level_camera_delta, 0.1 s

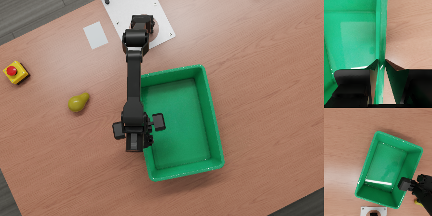R -85 1269 7, 4 99 -16, -98 1 -21, 13. Camera 1401, 0 100 7, 100 0 0

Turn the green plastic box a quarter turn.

R520501464499475500487
